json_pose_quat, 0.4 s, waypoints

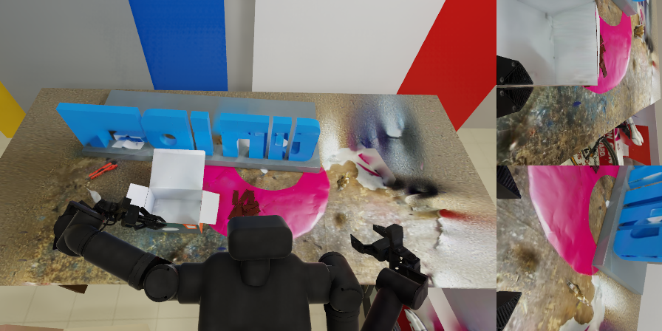R 266 -444 160, 75 31 -59, 38 -93 -1, 103. L 302 367 110, -3 -85 -53, -100 5 -1, 2. Camera -156 29 1258, 55 -2 -83, 0 -100 2
{"right": {"position": [0.266, -0.444, 0.160], "rotation": [0.091, -0.875, -0.171, -0.444], "gripper": 0.103}, "left": {"position": [0.302, 0.367, 0.110], "rotation": [0.345, 0.602, -0.636, 0.338], "gripper": 0.002}}

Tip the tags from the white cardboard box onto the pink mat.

{"left": {"position": [0.302, 0.369, 0.106], "rotation": [0.344, 0.601, -0.636, 0.341], "gripper": 0.000}}
